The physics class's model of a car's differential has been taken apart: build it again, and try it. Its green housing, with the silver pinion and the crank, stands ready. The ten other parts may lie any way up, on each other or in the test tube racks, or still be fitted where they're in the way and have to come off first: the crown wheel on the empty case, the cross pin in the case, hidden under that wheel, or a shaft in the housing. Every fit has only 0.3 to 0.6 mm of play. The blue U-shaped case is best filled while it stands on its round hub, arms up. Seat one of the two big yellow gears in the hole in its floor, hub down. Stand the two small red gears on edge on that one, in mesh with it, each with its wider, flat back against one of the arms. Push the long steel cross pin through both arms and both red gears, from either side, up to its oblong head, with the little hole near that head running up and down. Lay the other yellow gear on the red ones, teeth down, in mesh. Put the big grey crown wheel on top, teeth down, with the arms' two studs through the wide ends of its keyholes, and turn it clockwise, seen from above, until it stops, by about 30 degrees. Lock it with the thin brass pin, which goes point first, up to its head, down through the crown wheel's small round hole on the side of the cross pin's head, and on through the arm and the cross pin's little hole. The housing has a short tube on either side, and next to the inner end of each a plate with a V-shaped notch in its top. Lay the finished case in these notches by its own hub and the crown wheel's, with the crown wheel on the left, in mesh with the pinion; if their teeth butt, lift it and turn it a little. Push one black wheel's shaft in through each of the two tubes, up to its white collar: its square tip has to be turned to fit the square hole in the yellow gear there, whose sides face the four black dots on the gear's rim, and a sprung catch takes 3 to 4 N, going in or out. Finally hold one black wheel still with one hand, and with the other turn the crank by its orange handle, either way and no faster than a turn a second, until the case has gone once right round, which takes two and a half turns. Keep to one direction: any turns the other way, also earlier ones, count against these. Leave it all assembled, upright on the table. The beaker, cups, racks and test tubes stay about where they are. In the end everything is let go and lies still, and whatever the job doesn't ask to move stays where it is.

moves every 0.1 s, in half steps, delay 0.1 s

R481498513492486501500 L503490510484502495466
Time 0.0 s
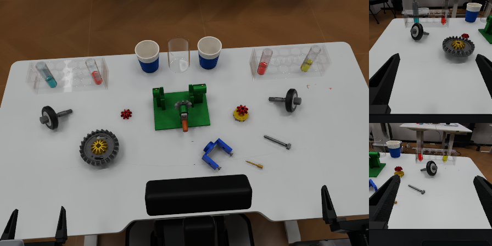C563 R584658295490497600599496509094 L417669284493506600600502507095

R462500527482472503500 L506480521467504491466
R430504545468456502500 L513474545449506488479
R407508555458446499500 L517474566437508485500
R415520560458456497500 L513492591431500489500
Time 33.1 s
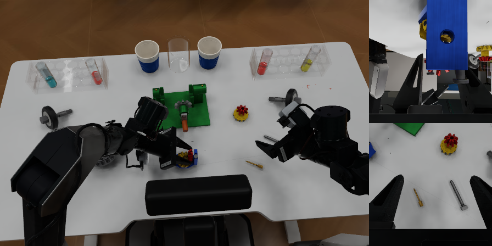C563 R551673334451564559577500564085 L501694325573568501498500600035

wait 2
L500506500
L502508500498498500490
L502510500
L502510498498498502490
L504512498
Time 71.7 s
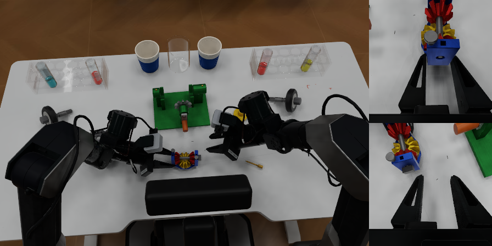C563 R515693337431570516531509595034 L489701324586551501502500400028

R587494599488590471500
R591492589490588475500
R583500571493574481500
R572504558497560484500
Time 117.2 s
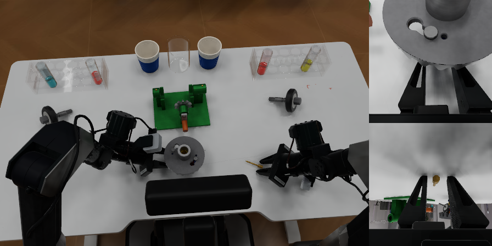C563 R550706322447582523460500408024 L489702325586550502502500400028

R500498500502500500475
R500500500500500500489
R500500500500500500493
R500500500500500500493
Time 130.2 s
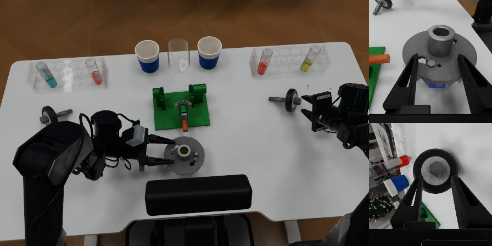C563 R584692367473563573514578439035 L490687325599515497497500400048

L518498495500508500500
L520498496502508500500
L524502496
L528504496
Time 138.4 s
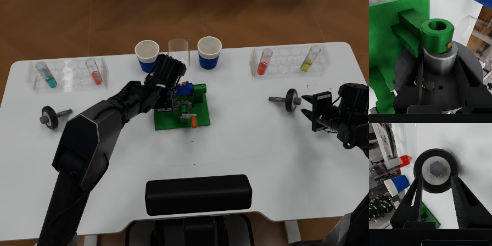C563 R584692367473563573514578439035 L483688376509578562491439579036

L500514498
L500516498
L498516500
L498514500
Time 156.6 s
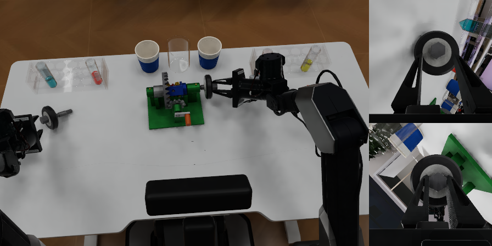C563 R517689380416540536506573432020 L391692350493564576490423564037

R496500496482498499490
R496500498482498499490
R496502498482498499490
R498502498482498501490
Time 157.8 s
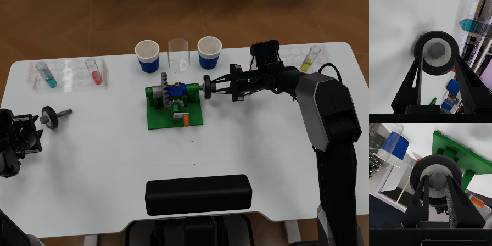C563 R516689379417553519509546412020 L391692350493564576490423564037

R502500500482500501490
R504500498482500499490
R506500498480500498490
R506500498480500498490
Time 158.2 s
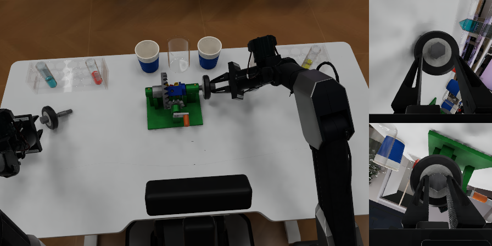C563 R516689379418556513510536407020 L391692350493564576490423564037

R506502498480500500490
R506502498480502500490
R506502498480502498490
R506500498480500498490
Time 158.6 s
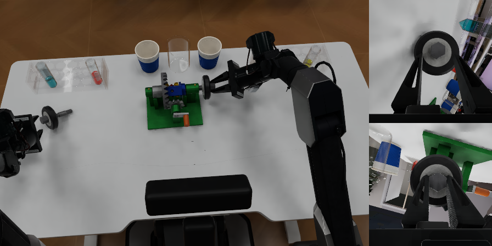C563 R516689379418557506510525404020 L391692350493564576490423564037

R506500500486500499490
R506502500494500502490
R506500498
R506500498
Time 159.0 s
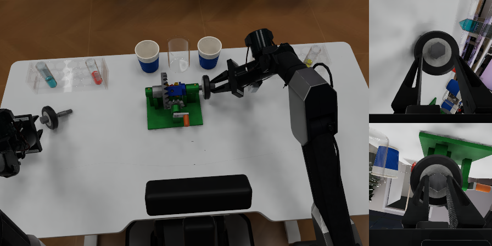C563 R516689379419558502511518402020 L391692350493564576490423564037

R506500498
R506498500
R506498500
R506500498
R506500500
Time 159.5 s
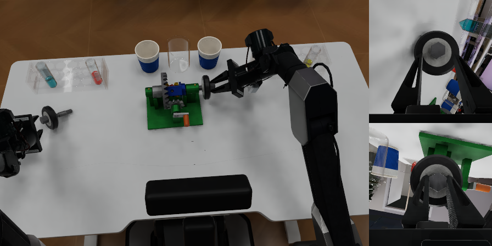C563 R516689379419558502511518402020 L391692350493564576490423564037

R506498500
R504500500
R504498500
hold
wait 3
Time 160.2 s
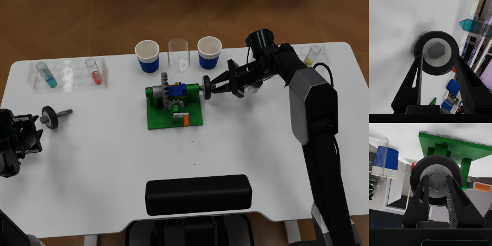C563 R516690379418558502510517402020 L391692350493564576490423564037

hold
R498500500500502498490
R494498500500502496490
R490496503508502497490
R486498503514500499490
R484498501516500501490
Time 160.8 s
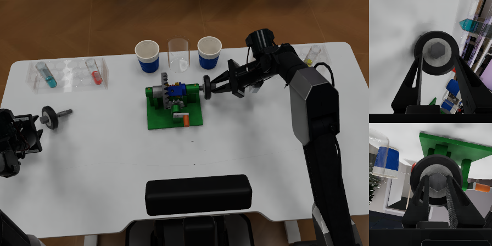C563 R516689379419559504510519402020 L391692350493564576490423564037

R482500501516500501490
R482500499516500501490
R482500499516500503490
R484500501512500501490
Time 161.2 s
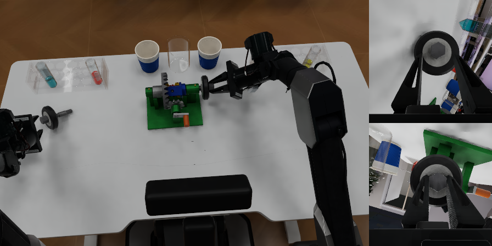C563 R515689379419558509510529405020 L391692350493564576490423564037

R486500501
R490500501
R490502501
R490500501
R490500501
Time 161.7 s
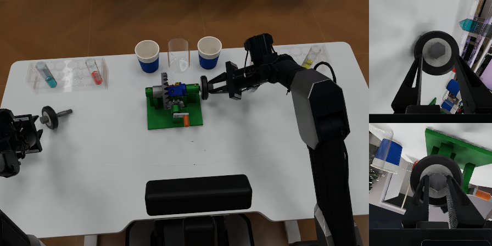C563 R514689379419557511509532406020 L391692350493564576490423564037

R490500501
R490500501
R490500501
R488500499504498502490
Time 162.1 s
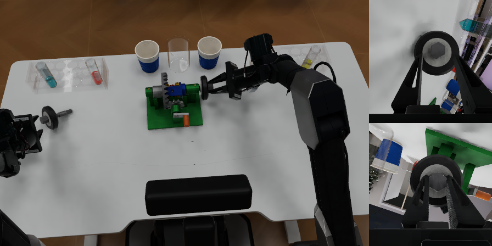C563 R514689379419558511509532406020 L391692350493564576490423564037

R490500497
R494500496506498502490
R492498495508498503490
R492498495514498503490
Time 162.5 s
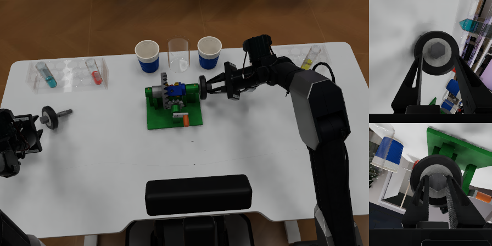C563 R513689379418556513509535407020 L391692350493564576490423564037

R492498495520496504490
R494498496520498504490
R496498496520498504490
R496498496512498501490
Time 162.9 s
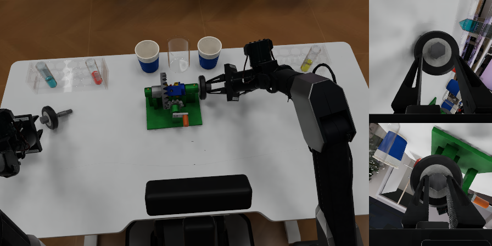C563 R513689379418553520509546412020 L391692350493564576490423564037

R496498494
R496498496
R496498496
R496498496
R496498496
R496498496
R496498496
R496498496500498502514
R496498496500498502508
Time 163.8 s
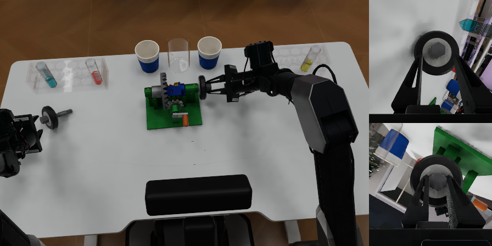C563 R513689379417552521509549413020 L391692350493564576490423564037

R500502498500500500505
R506506504
R506506504
R506506504
R506506504
R504506504
R504506502
R504502502
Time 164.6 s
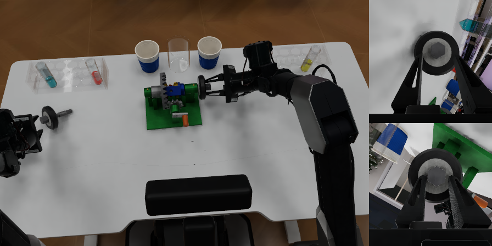C563 R511688378417551520510550414027 L391692350493564576490423564037

R504502504
R504502504
R504502502
R504502502
R504502502
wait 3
R516492495 L497480508497498492500
R531482492 L495462514495496484500
R533458492504500500500 L488454523492492475500
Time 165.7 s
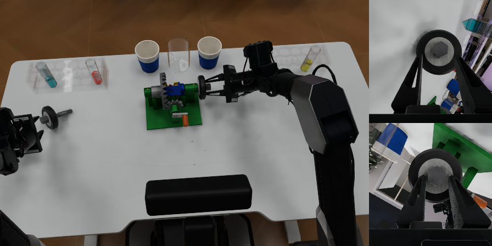C563 R512688378416551520510550414027 L391692350495567574487426566037

R527440492508502503500 L488460525486490469500
R513432489510500503500 L486480521473486456500
R507432488512500501500 L485500517462482445500
R493454481519496491507 L483510509456476440500
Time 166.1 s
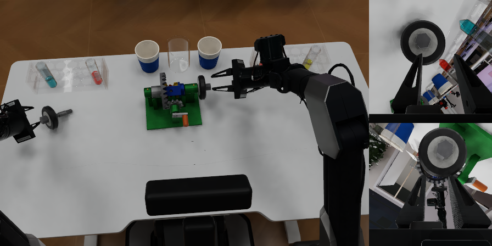C563 R516678376416550522510554416027 L390686353510577563462444574037

R480468476527492484507 L486514503455474438500
R459488459540484471500 L488514499462478449500
R448504446549480460500 L488516497469480461500
R441514429556474452500 L494514498476484472500
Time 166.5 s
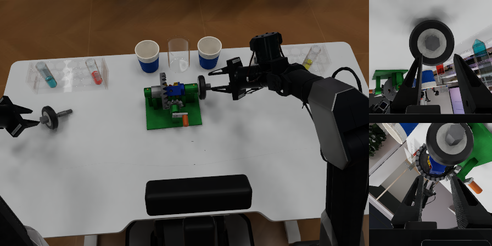C563 R513674372424557531525570433034 L388689352534584543435488575037

R442520425562468447500 L496512500483490481500
R450520420560466444500 L498506500493496489500
R456520418559466442500
R470514423552468448500
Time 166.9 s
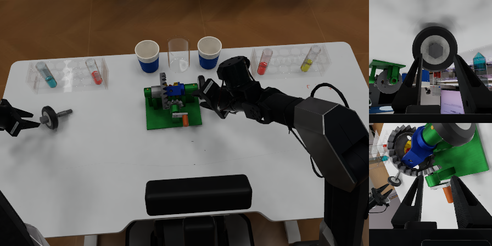C563 R505678361440567544560574470034 L388692352542583537430503572037

R475512428546470453500
R486514445533478462500
R487518455522484472500
R494522477511492483500
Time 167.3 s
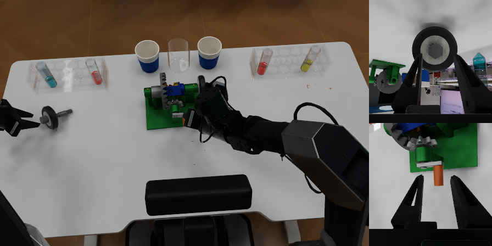C563 R500682349455569557586550507034 L388692352542583537430504572037

R495526490500496494500
R498518498
R502512498
hold
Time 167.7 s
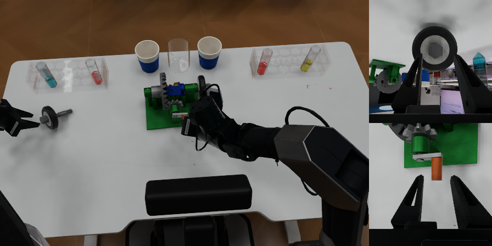C563 R499685347457569558588545511034 L388691352542583537430504572037

hold
hold
L510510507
L517518511504502498500
L521524512
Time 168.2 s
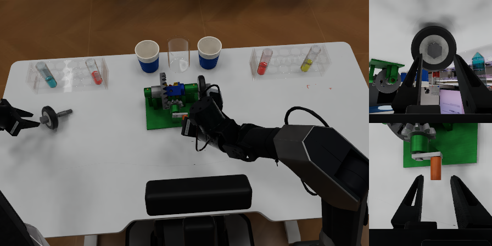C563 R499686347458569558589545511034 L388692353542583538430503571037

L521528510
L515522507
L512516505
L506510502
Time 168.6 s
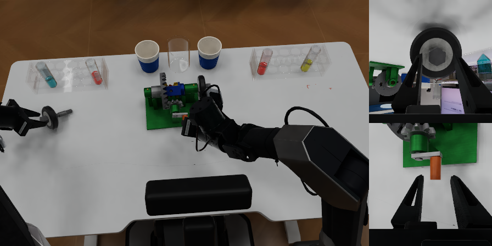C563 R499686347458570558589545511034 L391695355543582539431502572037

L504508500
L504506500
L504504500
L504504500
L502504500
L502504500
hold
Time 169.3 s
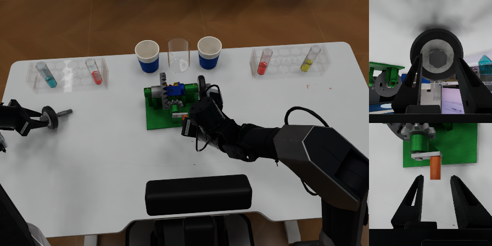C563 R499686347458570558589545511034 L392696355543582538431502572037

hold
L500500500500500500464
L500500500500500500464
L500500500500500500478
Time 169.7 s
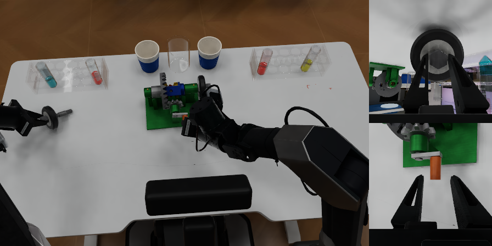C563 R499686347458570558589545511034 L392696355543582538431503572021

L500500500500500500482
L500500500500500500482
L500500500500500500482
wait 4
L500482500
L500466500
L517466513508508499490
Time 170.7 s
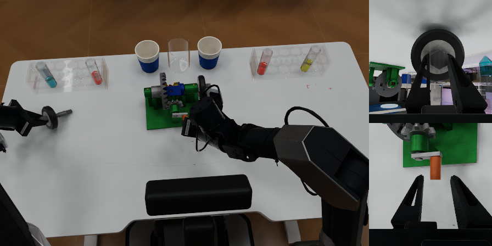C563 R499686347458570558589545511034 L392696355543582538431503572020

L534472527516518495490
L567482539523534490490
L589488549529542486490
L610494551535548483490
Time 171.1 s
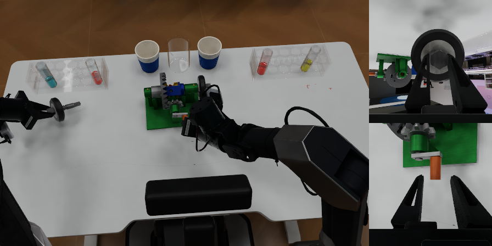C563 R499686347458570558589545511034 L401691360553575539443498582020

L621496547539552483490
L621494537538550481490
L620490531538548481490
L603492520531538484490
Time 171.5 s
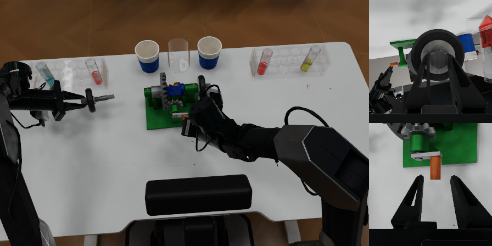C563 R499686347458570558589545511034 L425691368575557533474480594020

L589492513525530486490
L562492507515516491490
L540494505506506496490
L520492502
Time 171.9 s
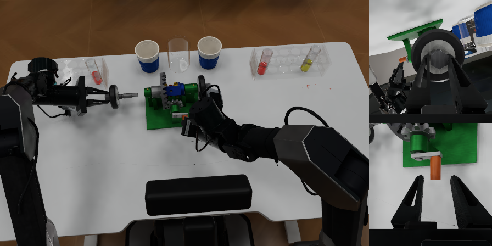C563 R499686347458570558589545511034 L439690371584547527488468594020

L506490500
L500490500
L500490500
L500490502
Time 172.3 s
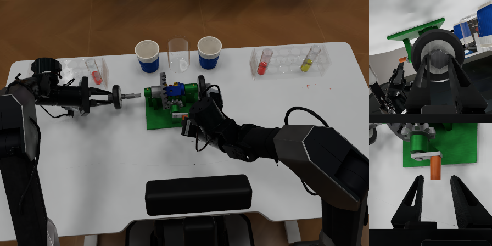C563 R499686347458569558589545511034 L442690371585546526488468594020

L500490502
L500494500
L500496500
hold
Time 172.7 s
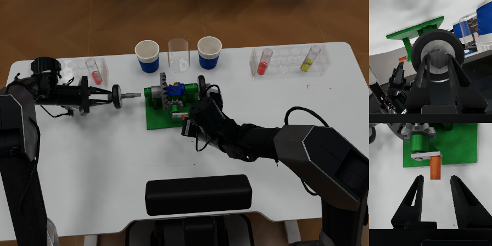C563 R499686347458569558589545511034 L442690371585546526489467594020

hold
hold
R506500500 L504498500
R514500499 L506496500502500500490
R518500499 L508496501
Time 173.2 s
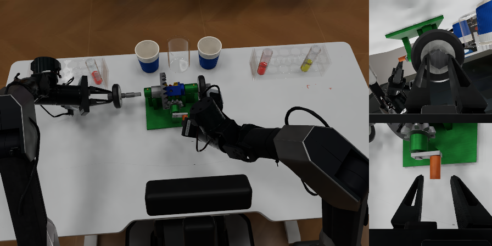C563 R500686346457570558589545511034 L442689371585546527488467594020

R520500502 L508496501504500500490
R516498503 L508498501
R514498503 L506500498
R516500503 L504500498
